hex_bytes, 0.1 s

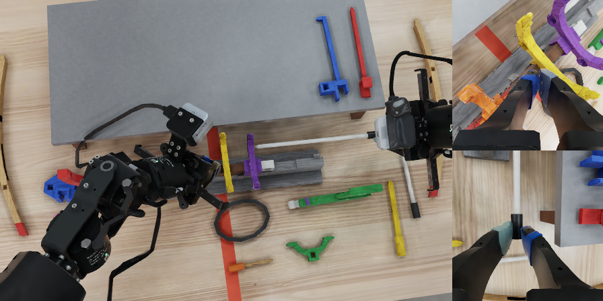R 232 757 231, -51 84 18, -10 -26 96, 10. L -17 755 178, 58 76 29, 75 -35 -56, 0. Camera 824, 0 97 26, 100 0 0

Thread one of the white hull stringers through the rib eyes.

800800800800800800FFF801804803800800800FFF
